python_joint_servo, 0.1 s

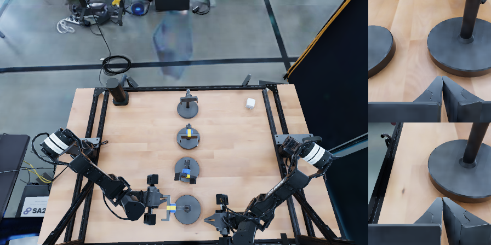R joints 51 119 62 10 39 34, -284 -71 39, 0 82 -57, 100 -1 -1, 0. L joints -42 107 41 26 -35 -21, -201 91 36, 1 -84 -55, -100 3 -7, 0. Camera -261 18 923, 42 0 -91, -2 -100 0
right.servo_j([0.889, 2.069, 1.077, 0.181, 0.674, 0.593])
right.gripper.move(0.000)
left.servo_j([-0.731, 1.868, 0.712, 0.449, -0.611, -0.370])
left.gripper.move(0.000)

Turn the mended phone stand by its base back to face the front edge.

right.servo_j([0.894, 2.087, 1.075, 0.195, 0.681, 0.593])
left.servo_j([-0.720, 1.875, 0.714, 0.445, -0.586, -0.399])
